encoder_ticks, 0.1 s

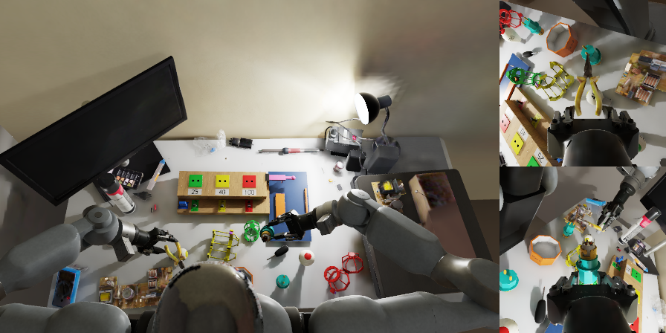R joints 5 12 -71 114 17 24 -41, 309 -128 179, -2 79 -62, 80 38 47, 34. L joints 1 -6 70 -121 18 -22 39, 289 190 98, 3 -51 -86, -48 75 -46, 55. Camera -20 -39 1305, 44 -3 -90, -2 -100 2
2110,2186,1244,3349,2237,2321,1579,34,2060,1983,2848,670,2256,1796,2491,55

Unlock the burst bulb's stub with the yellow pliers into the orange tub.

2074,2235,1279,3334,2244,2325,1523,0,2072,2009,2857,656,2313,1743,2430,13
